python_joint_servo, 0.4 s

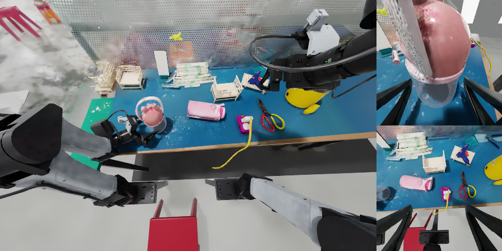R joints -12 77 99 -83 -6 -10, 280 -272 324, 49 0 -87, -1 -100 0, 98. L joints 22 108 18 49 75 38, 290 169 61, 53 -83 -17, -84 -54 4, 97. Camera 52 -4 554, 42 -3 -91, -4 -100 1
right.servo_j([-0.208, 1.342, 1.725, -1.446, -0.102, -0.179])
right.gripper.move(0.098)
left.servo_j([0.379, 1.879, 0.308, 0.856, 1.316, 0.664])
left.gripper.move(0.097)

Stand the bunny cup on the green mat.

left.servo_j([0.322, 1.999, 0.338, 1.156, 1.324, 0.481])
left.gripper.move(0.098)
